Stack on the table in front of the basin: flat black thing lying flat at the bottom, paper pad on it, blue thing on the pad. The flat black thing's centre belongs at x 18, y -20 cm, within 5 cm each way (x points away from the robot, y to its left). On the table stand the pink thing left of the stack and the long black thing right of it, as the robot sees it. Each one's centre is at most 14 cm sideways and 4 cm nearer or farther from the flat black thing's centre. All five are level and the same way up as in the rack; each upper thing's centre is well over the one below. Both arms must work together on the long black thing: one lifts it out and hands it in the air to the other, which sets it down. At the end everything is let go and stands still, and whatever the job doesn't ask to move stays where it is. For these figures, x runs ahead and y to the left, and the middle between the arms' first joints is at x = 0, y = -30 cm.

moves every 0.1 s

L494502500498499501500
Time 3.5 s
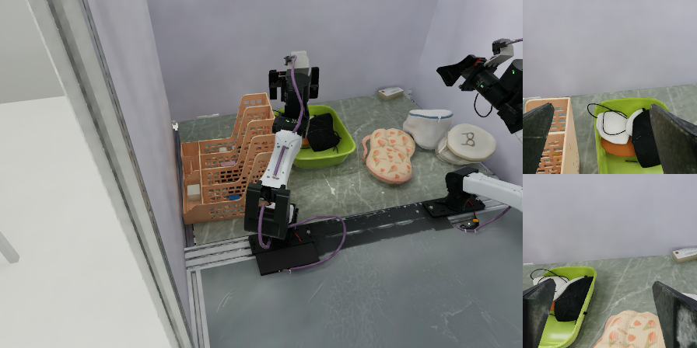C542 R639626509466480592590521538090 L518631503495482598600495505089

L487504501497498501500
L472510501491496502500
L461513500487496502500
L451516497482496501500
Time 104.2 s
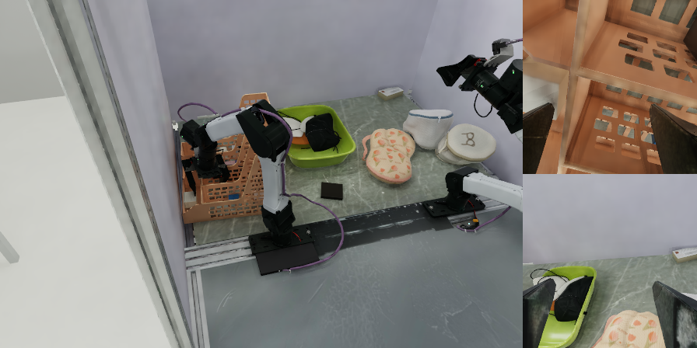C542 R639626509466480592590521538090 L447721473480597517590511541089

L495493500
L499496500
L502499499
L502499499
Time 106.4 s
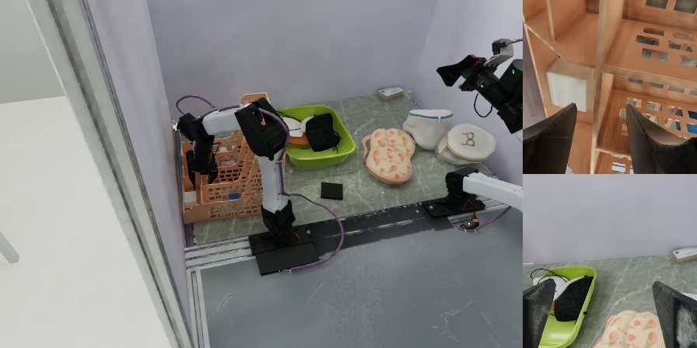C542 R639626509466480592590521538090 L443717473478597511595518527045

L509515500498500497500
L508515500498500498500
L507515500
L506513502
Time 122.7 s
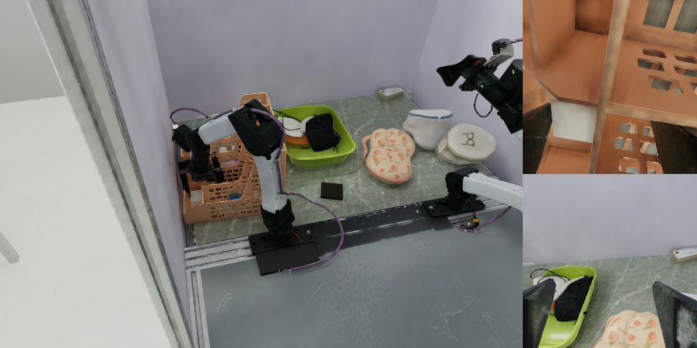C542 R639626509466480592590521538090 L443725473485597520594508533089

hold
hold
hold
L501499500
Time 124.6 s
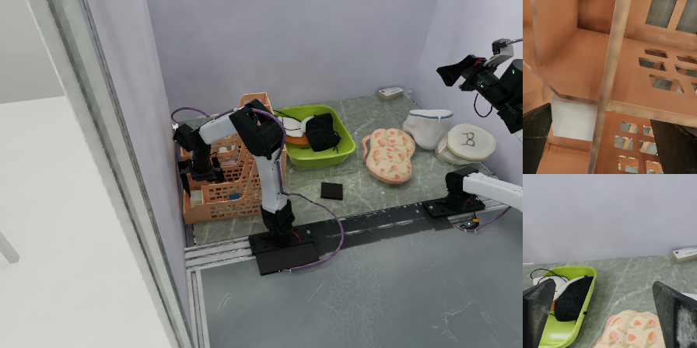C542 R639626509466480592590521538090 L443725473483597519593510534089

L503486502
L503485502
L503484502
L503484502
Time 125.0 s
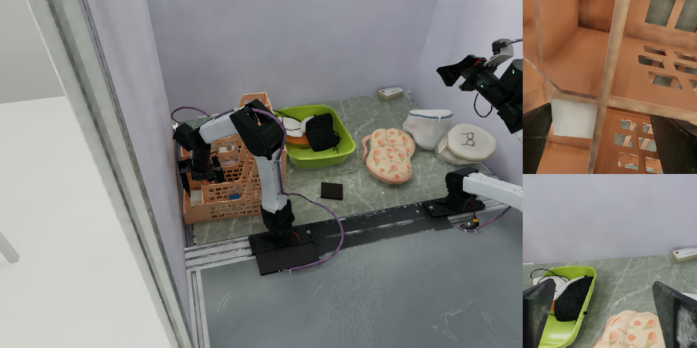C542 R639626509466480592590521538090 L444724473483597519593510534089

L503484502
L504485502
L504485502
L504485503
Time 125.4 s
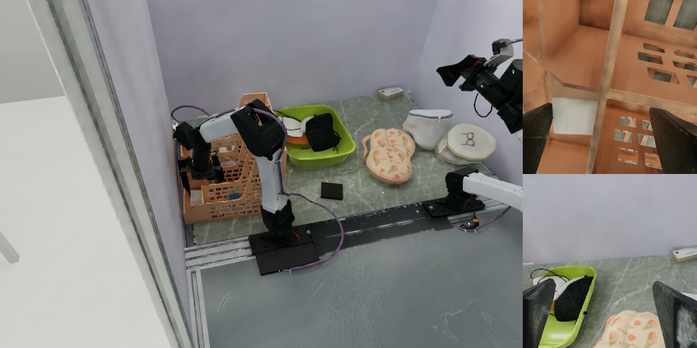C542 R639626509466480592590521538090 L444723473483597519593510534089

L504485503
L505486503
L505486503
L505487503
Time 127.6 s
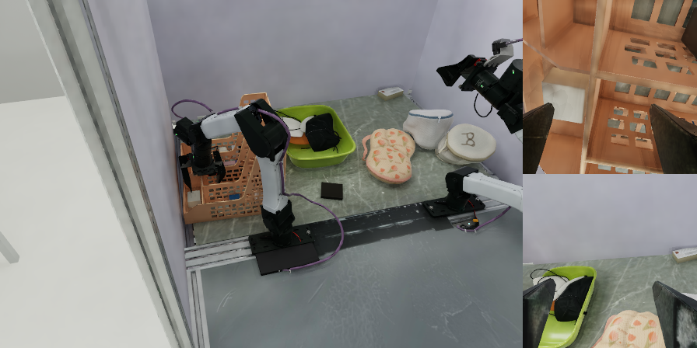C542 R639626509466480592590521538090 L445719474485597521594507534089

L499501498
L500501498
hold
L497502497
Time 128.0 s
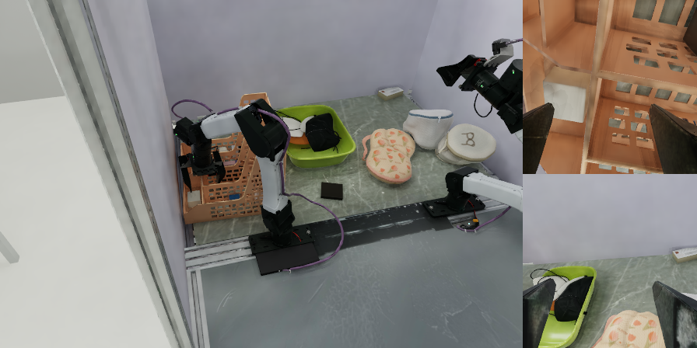C542 R639626509466480592590521538090 L445719474484597521594508534089

L494502495500499500500
L492503496500500501500
L490504496500501502500
L489505497
L489505497500503502500
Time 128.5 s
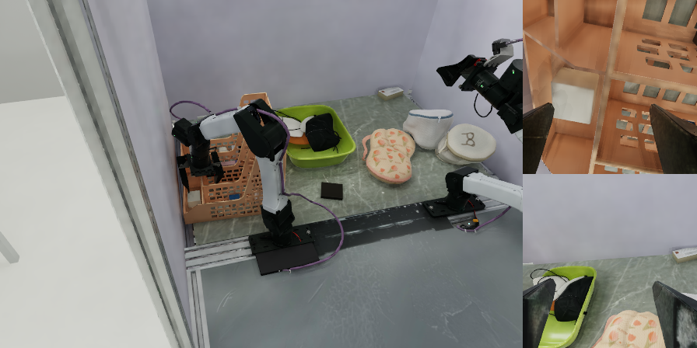C542 R639626509466480592590521538090 L443719473483596521594509533089

L490505497
L491504498
L494505499
L496505500
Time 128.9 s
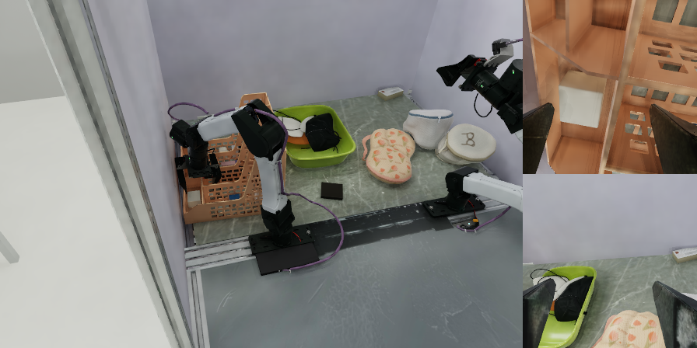C542 R639626509466480592590521538090 L441720473482596521594510532089

L497506500
L498507500
L499508499
L499509498
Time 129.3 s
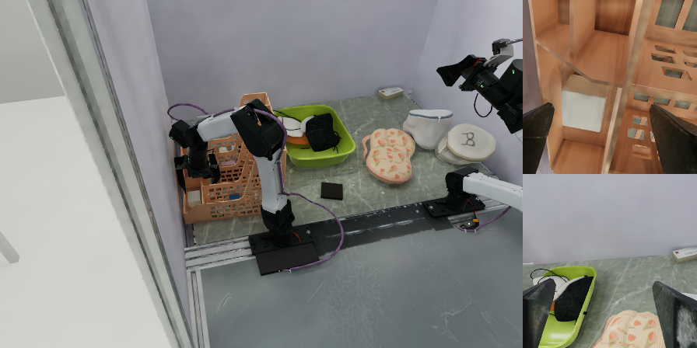C542 R639626509466480592590521538090 L440720473481596522594511532089

L500510498
L502511497
L504511498499502498500
L506512500
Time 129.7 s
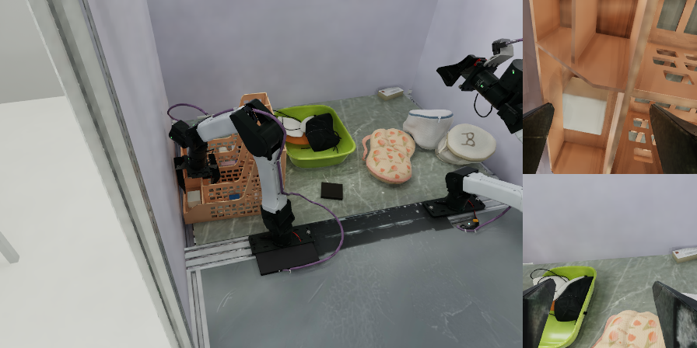C542 R639626509466480592590521538090 L440721474481596522594511532089

L506512499
L506513498
L508512497
L510512498499500497500
L511511498499500496500
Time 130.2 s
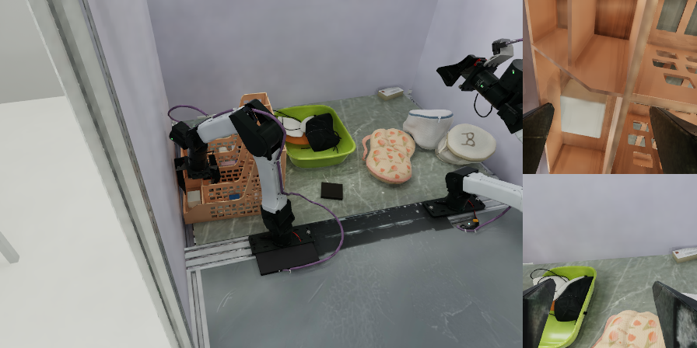C542 R639626509466480592590521538090 L440722474481596522594511532089

L513510498499499495500
L515509498499499495500
L517509498499499494500
L518510497498499495500
L519510496498499495500
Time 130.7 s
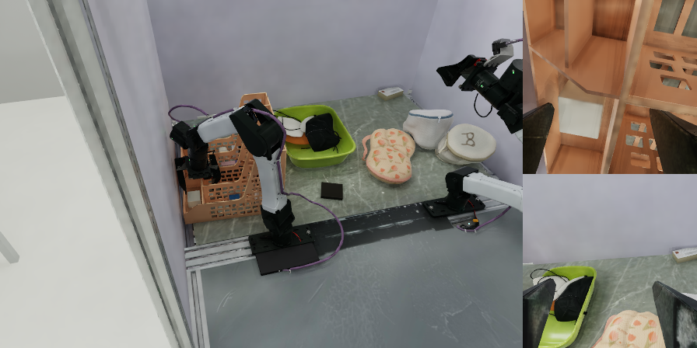C542 R639626509466480592590521538090 L441722474482596522594511532089

L519509496498499495500
L517507496498499496500
L515506496498499496500
L514506496499499496500
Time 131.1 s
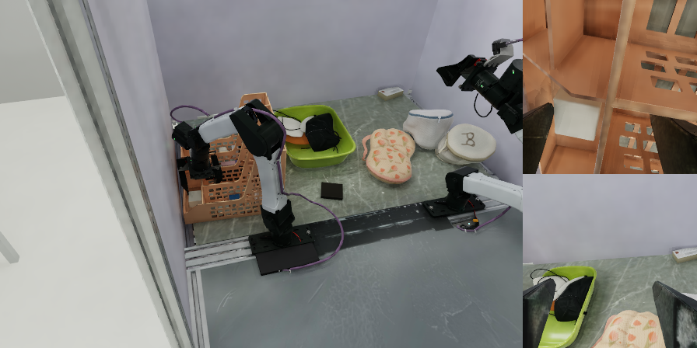C542 R639626509466480592590521538090 L442723474482596522594510532089

L513505495499499497500
L513505495499499497500
L513505495499499497500
L511503497
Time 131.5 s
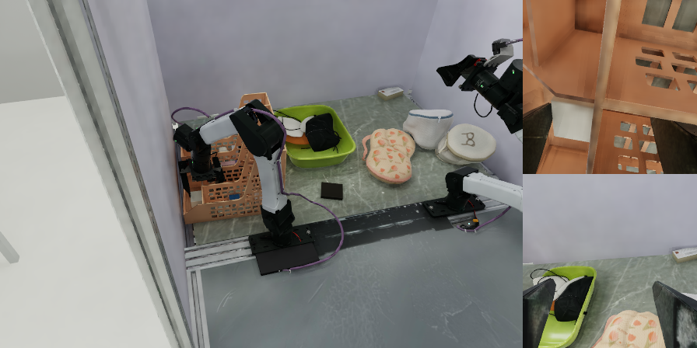C542 R639626509466480592590521538090 L444724473483597520594509532089

L507500500
L507500500
L506500500
L506501500
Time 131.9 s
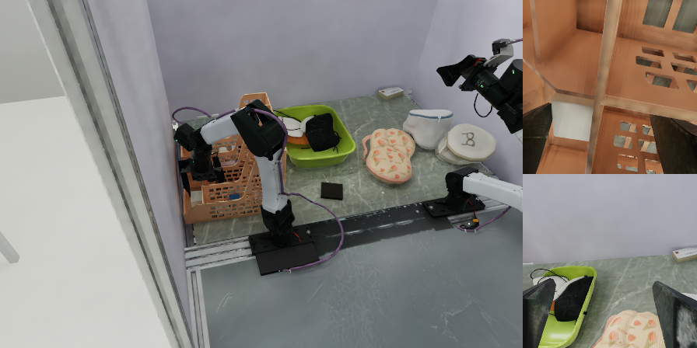C542 R639626509466480592590521538090 L444724473482596521594510533089

L506501500
L505501500
L505501500
L504501500
L504501500
L504501500
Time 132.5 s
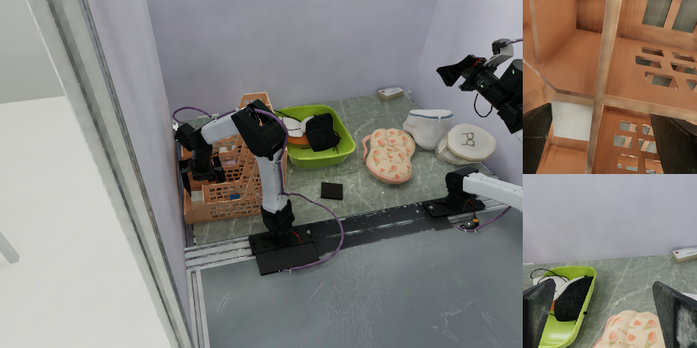C542 R639626509466480592590521538090 L444724473482596521594510533089

L503501500
L503501500
L502501500
hold
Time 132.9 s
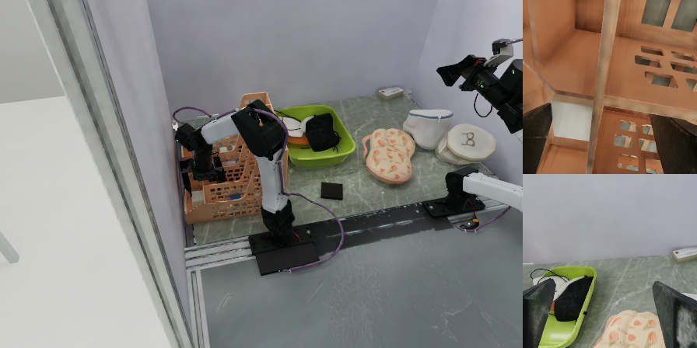C542 R639626509466480592590521538090 L445724473483596521594509533089

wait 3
L500499500
L501498500
L502497500
L502495500501500501500
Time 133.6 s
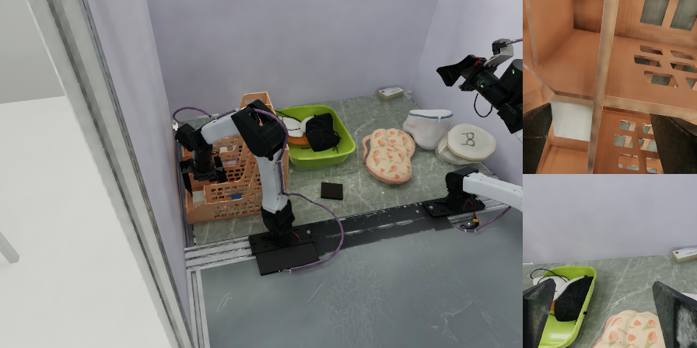C542 R639626509466480592590521538090 L446724473485597521594508533090

L501494501
L500492501502500503500
L500492501502501503500
L501492501502501504500
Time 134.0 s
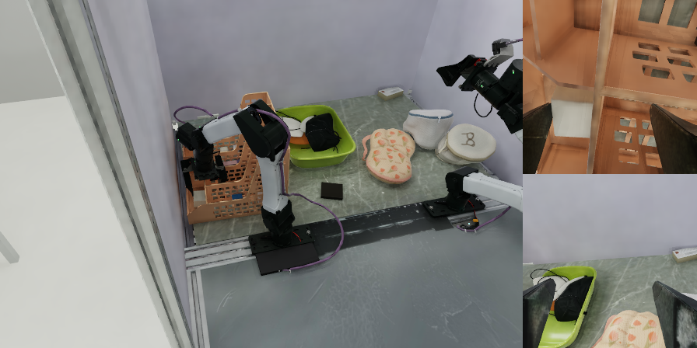C542 R639626509466480592590521538090 L446723473484596522594508533090

L501492501501501504500
L501492501501501504500
L499492501501501504500
L499493501501501504500
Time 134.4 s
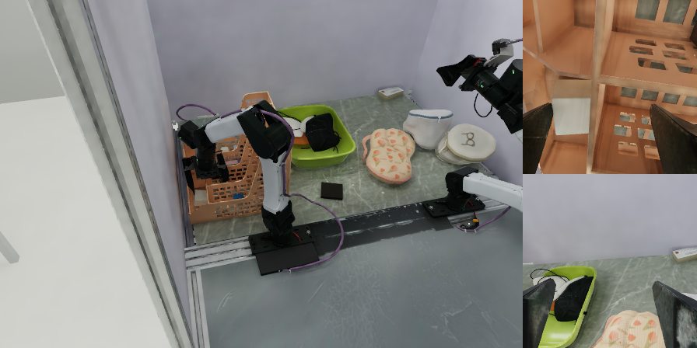C542 R639626509466480592590521538090 L448721473483596523594509532090

L499494501501501504500
L499494501501501504500
L498495501501501504500
L497497501500500503500
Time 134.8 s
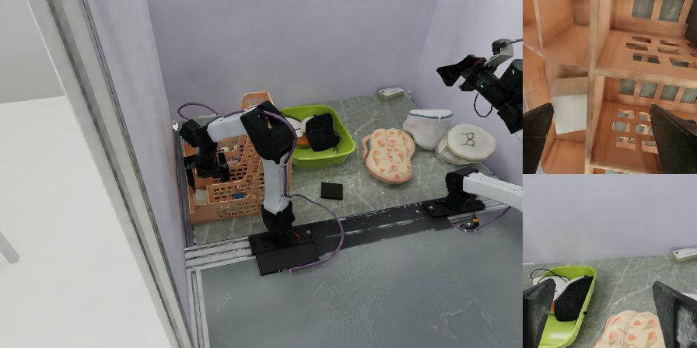C542 R639626509466480592590521538090 L449720474483595525595509531090

L496498500500500503500
L496499500500500503500
L496499500500500503500
L495499500500500503500
L496499500
L495499500
L496499500
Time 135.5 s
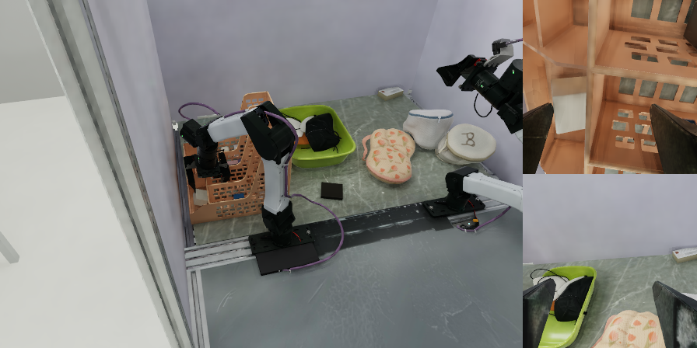C542 R639626509466480592590521538090 L449719474482595525595510531090

L496499500
L496499499
L497500499
L497500499
L497500499
L497499499
L497500499
L497499499
L497500500
L497499500
L497499500
L498499500
L498499500
L498499501
L498499501
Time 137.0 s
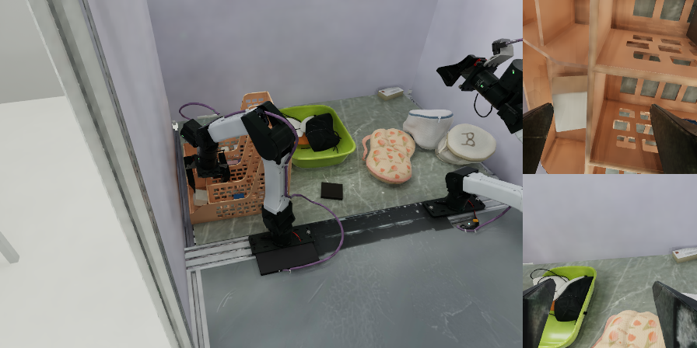C542 R639626509466480592590521538090 L449719473481595524594511531090

L498499501
R495503501500497499500 L498499501
R489506501499495498500 L498499501
R474514503498489496500 L498499501
R461523506496484494500 L498499501
R445535508495479490500
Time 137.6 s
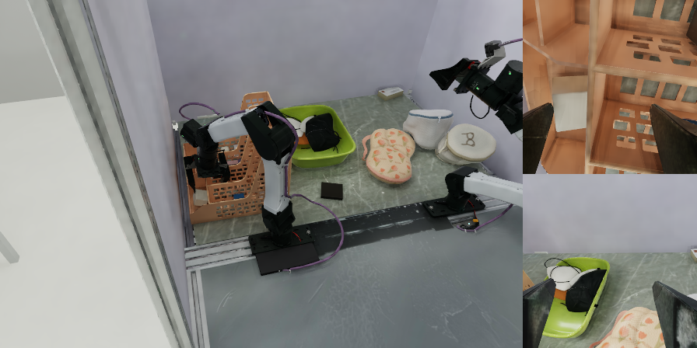C542 R631630509454484587585520549090 L449719473481595524594511531090

R437541510495477488500
R429544505496475487478
R427542501497475488478
R426539494499476489467
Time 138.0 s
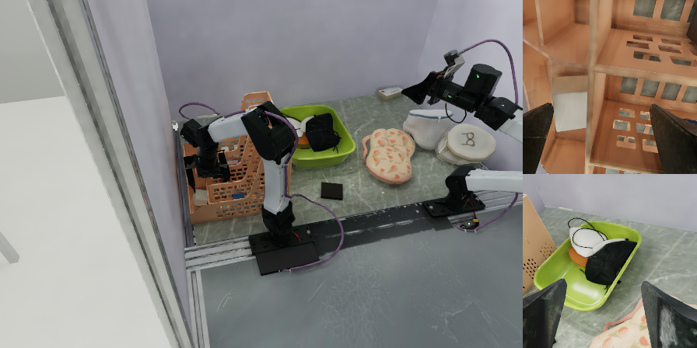C542 R610646510432499573573514567067 L449719473481595524594511531090

R427537491500477490482
R429536487501479491470
R431536485501480492482
R432536482502480493471
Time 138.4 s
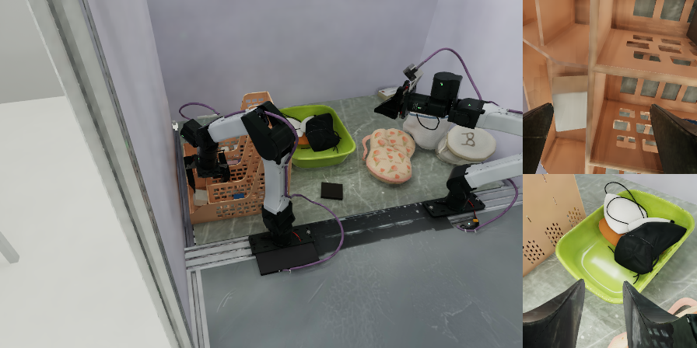C542 R588661506418514556557508582033 L449719473481595524594511531090

R433535480502480493482
R434537477502481494475
R434534474503481496487
R435533472503481497487
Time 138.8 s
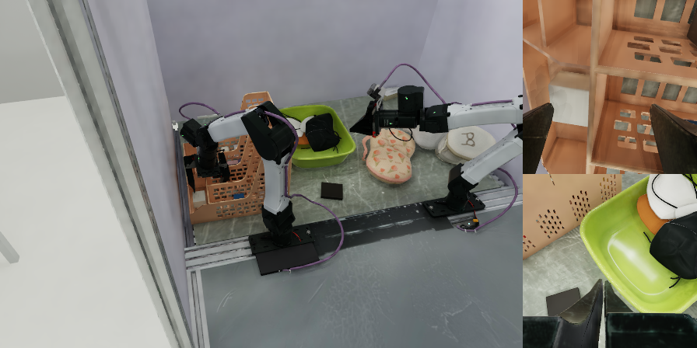C542 R568678499412527538541504591001 L448719473481595524594511531090

R435532472503482498500
R434528471503482500500
R431522471504482502500
R432517471504482504500
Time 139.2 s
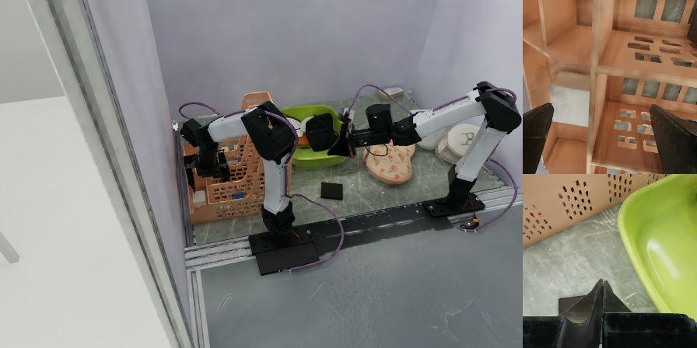C542 R549696491410537522525502597000 L448719474481595524594511531090

R434517471504483505500
R439514473504484506500
R443512475504485507500
R449506479503487507500
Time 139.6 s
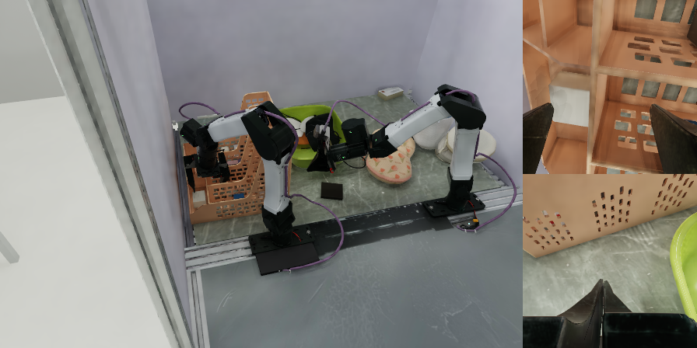C542 R533708483408538510511501599000 L448719474481595524594511531090

R453501483503489507500
R459495487503492506500
R464492490503494506500
R473491492502496505500
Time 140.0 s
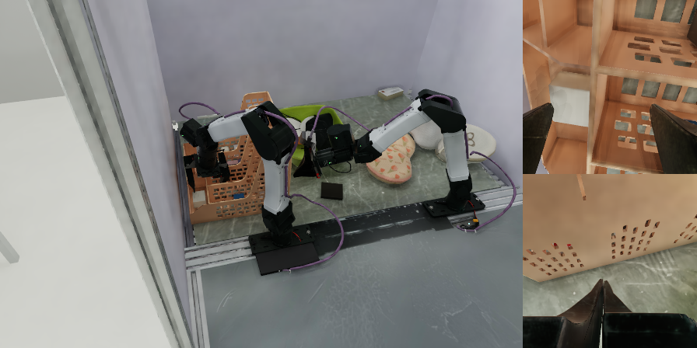C542 R522711481407536505505500600000 L448719474481595524594511531090

R480491494502497504500
R487492495501497504500
R491491495501498503500
R493492495501498503500
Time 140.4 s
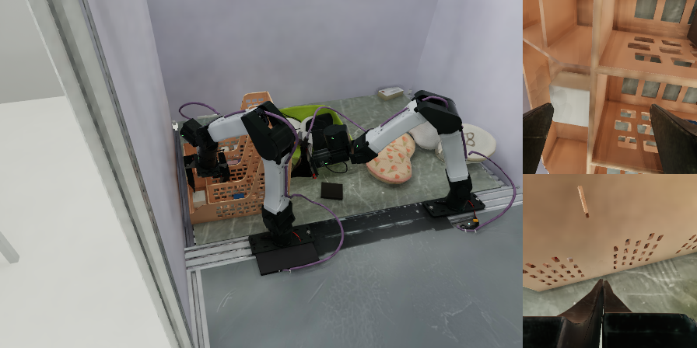C542 R520711480406535504504500600000 L448719474481595524594511531090

R493491495501498503500
R493491495501498503500
R493491495501498503500
R494492496501498503500
R496495497
R498498498
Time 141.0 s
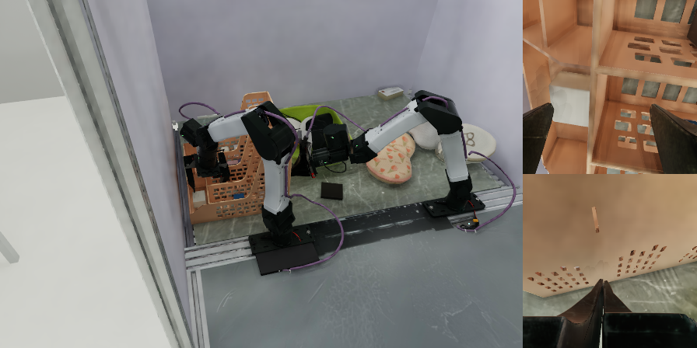C542 R518709479406533503503499600000 L448719474481595524594511531090

hold
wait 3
R497504500
R495508499
R495508499
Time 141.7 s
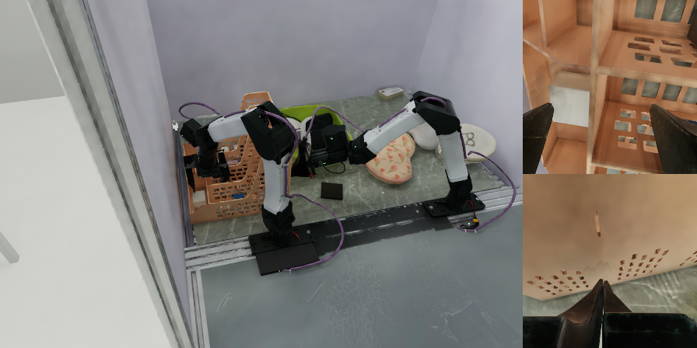C542 R517710479405532503502499600000 L448719474481595524594511531090

R496509499
R496506500
R495503501
R495503500
